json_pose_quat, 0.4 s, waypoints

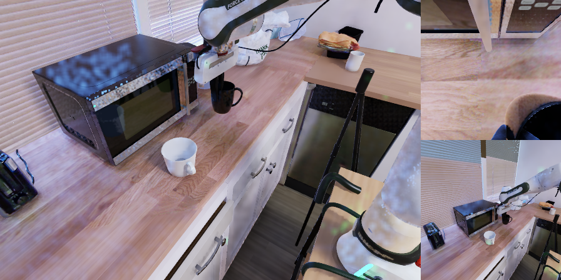R 567 -151 138, -1 3 -100, -2 -100 -3, 6. Camera 182 472 569, 42 -63 -65, -83 -55 0
{"arm": {"position": [0.567, -0.151, 0.138], "rotation": [0.016, -1.000, 0.011, 0.007], "gripper": 0.006}}

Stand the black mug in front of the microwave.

{"arm": {"position": [0.546, -0.078, 0.099], "rotation": [0.001, -1.000, 0.004, -0.002], "gripper": 0.000}}
